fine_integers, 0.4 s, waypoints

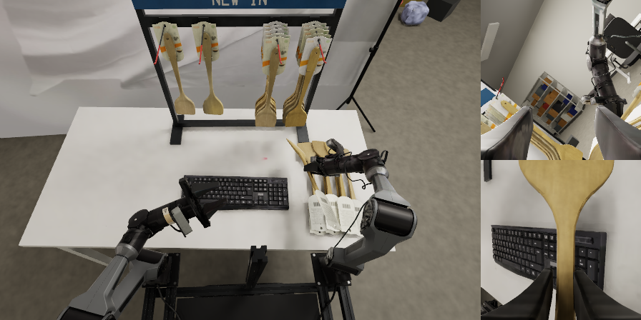R 320 -233 167, 25 67 -70, 0 -72 -69, 15. L 139 80 355, 31 -92 21, -50 -35 -79, 50. Camera -146 24 1016, 51 0 -86, 0 -100 0
32013,-23326,16703,-23595,1172,-3034,1528,13865,8025,35463,8407,-16321,22588,5031

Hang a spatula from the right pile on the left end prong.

31321,-7188,19971,-21009,3045,911,0,13850,8022,35458,8404,-16324,22586,4978
